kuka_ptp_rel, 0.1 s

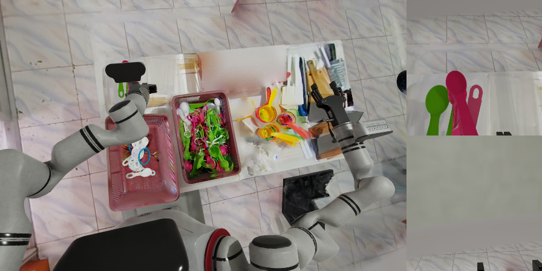R joints -12 86 -35 -61 -78 -68 106, 344 -618 298, 96 -2 -29, -2 -100 1, 63. L joints -83 -115 130 51 140 66 -249, 477 -49 123, 49 -10 -86, -9 -99 6, 2. Camera 232 -88 866, 4 -18 -98, -18 -97 17

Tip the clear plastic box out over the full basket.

L: PTP_REL {A1 0.55, A2 1.06, A3 -1.64, A4 3.54, A5 -1.67, A6 -0.02, A7 0.39}
L: GRIP(0.0)
